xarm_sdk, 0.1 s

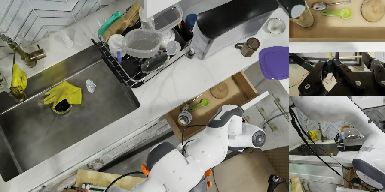R 455 -398 154, 28 20 -94, 62 -79 2, 58. Camera 151 -42 1692, 25 4 -97, 15 -99 0
arm.set_servo_cartesian([454.7, -397.9, 153.6, 179.1, -20.3, 38.6])
arm.set_gripper_position(564)

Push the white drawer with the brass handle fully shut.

arm.set_servo_cartesian([505.1, -352.2, 157.9, 180.5, -29.1, 38.5])
arm.set_gripper_position(562)
